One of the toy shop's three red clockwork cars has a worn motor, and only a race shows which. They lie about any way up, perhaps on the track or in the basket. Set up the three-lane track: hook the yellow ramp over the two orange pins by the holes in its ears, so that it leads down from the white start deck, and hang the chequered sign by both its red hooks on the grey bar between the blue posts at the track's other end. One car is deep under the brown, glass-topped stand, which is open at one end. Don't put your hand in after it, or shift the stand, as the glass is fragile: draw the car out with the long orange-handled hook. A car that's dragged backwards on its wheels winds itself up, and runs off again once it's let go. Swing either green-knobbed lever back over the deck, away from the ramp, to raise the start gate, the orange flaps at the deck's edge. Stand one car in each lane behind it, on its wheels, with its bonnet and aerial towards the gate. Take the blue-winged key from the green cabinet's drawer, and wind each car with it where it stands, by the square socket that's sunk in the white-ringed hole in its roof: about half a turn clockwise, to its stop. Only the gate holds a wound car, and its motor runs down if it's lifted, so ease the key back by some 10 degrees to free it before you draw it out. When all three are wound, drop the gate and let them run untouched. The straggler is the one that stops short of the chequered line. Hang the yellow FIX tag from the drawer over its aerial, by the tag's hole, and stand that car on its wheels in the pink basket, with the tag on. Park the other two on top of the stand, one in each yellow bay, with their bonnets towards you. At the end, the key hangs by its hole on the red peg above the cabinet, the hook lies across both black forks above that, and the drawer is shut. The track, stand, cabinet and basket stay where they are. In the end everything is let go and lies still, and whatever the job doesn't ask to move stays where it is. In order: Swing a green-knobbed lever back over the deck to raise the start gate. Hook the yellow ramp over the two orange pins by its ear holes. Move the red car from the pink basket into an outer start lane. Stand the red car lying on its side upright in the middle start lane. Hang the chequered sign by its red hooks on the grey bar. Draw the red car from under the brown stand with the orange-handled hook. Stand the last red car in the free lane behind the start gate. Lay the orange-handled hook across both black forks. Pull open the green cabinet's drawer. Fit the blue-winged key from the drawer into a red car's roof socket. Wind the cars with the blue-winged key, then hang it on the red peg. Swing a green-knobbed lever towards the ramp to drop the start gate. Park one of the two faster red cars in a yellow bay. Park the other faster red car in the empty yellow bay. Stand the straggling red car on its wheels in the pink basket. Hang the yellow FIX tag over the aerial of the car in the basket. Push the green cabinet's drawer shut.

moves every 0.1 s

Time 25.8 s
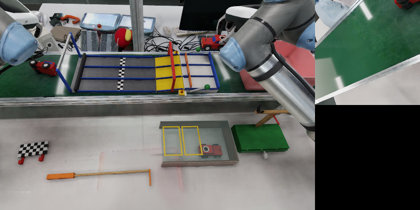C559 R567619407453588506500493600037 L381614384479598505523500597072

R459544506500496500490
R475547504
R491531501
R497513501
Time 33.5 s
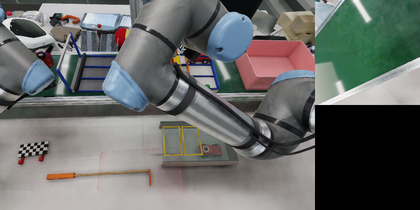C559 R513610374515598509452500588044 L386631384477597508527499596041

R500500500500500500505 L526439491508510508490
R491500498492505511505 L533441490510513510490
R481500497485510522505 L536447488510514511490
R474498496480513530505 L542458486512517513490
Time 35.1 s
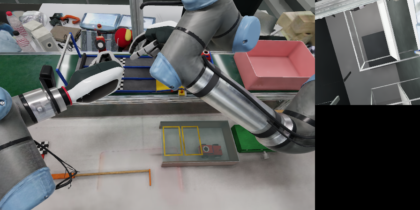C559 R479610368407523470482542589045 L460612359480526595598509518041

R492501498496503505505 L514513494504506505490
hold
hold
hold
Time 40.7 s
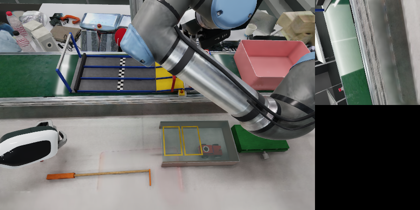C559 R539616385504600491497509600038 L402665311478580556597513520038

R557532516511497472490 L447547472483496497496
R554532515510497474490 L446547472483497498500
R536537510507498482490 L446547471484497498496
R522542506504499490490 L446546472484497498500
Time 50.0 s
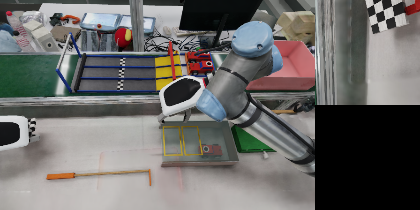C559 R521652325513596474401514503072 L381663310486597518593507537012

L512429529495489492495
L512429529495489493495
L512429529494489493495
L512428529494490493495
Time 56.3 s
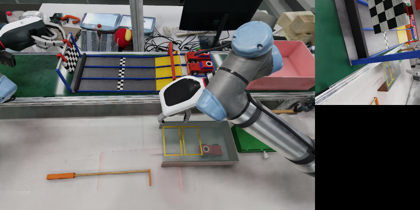C559 R521652325513596474401514503073 L408620395597521490510502599013

L501499500500500500511
L501500500500500500507
L502500500500500500505
L502500500500500500505
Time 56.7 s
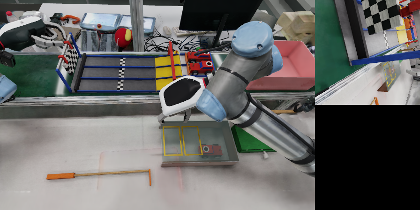C559 R521652325513596474401514503073 L408620395597521490510502600017

hold
hold
hold
hold
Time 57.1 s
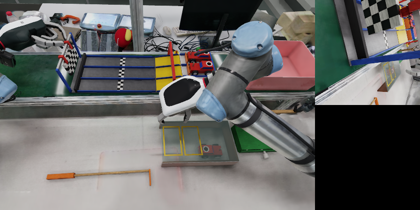C559 R521652325513596474401514503073 L409620395597521490510502600017

hold
hold
hold
hold
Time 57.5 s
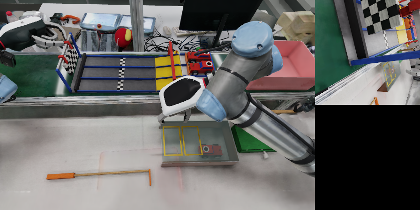C559 R521652325513596474401514503073 L409620395597521490510502599017

hold
hold
hold
hold
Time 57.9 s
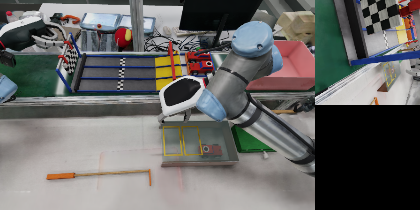C559 R521652325513596474401514503073 L409620395597521490510502599017

hold
hold
hold
hold
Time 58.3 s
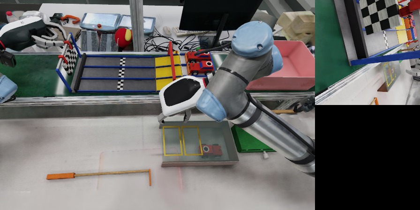C559 R521652325513596474401514503073 L409620395597521490510502599017

hold
hold
hold
hold
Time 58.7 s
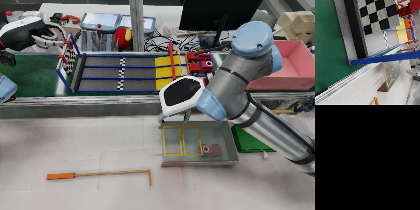C559 R521652325513596474401514503073 L409620395597521490510502599017

hold
hold
hold
hold
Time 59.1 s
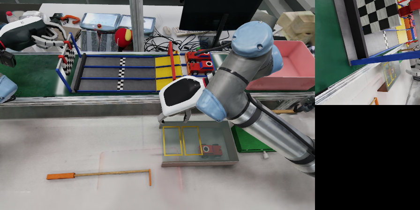C559 R521652325513596474401514503073 L409620395597521490510502599017

hold
hold
hold
hold
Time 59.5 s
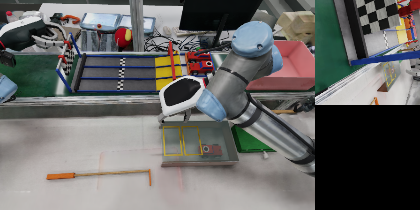C559 R521652325513596474401514503073 L409620395597521490510502599017

hold
hold
hold
hold
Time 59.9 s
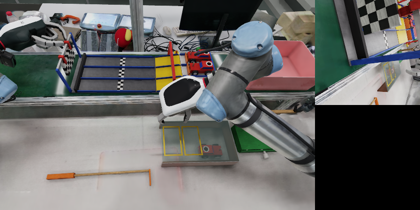C559 R521652325513596474401514503073 L409620395597521490510502599017

hold
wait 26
L495487500500500500506
L491475500500500500506
L486464489500500502507
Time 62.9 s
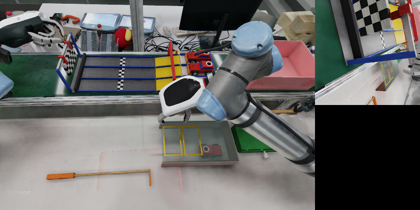C559 R521652325513596474401514503073 L407615394597521490510502599019

L485464479499500503506
L487477454499500507505
L488492438499500509505
L490501425499500511505
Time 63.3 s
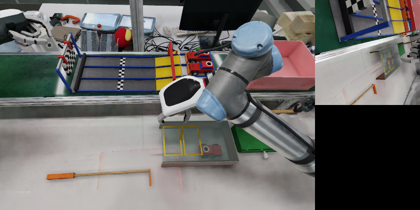C559 R521652325513596474401514503073 L403607377595529489510504599021

L490502425498501511505
L491505427498501511500
L491507428499501511500
L492516433499500510500
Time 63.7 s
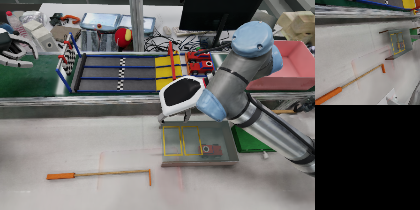C559 R521652325513596474401514503073 L401609350590542487511507599021

L493523437499500509500
L493535444499500508500
L493542447499500508500
L494553452499500508505
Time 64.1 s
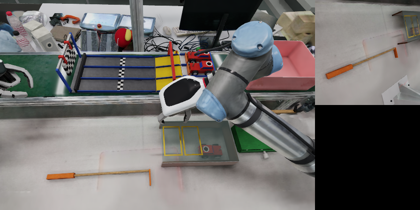C559 R521652325513596474401514503073 L399619332585550487510509599021

L495558456499500507505
L495562458499500506505
L495563458499500506500
L495563458499501506505
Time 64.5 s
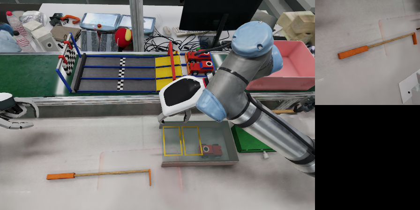C559 R521652325513596474401514503073 L398641316581557486509511599022

L495563459499501506500
L495563458499500506500
L494564458499500507500
L494564458499500507500
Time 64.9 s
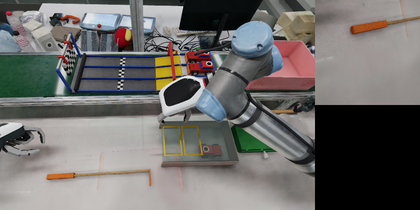C559 R521652325513596474401514503073 L396667298576564485509513599023

L494563459499500506500
L494563459499500506505
L494563460500500506505
L496540475500501504500
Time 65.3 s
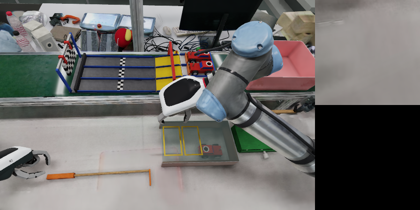C559 R521652325513596474401514503074 L395689284571569484508514599023

L497517489
L497500501
L497501500
L498501501
L498500501
